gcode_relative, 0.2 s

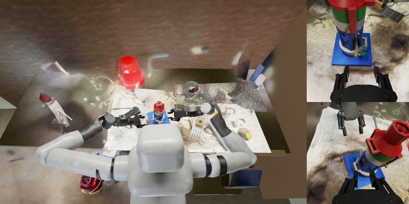R 355 -86 167, 17 79 -59, 97 -3 25, 26. L 345 82 110, 25 -78 -57, -95 -30 0, 55. Camera -124 25 1135, 52 -1 -86, -3 -100 -1

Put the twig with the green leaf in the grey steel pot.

T1 G91 G1 X-36.6 Y14.0 Z-3.9 A2.1 B9.0 C0.4 S25.8
T2 G91 G1 X0.0 Y0.0 Z0.0 A0.0 B0.0 C0.0 S54.5
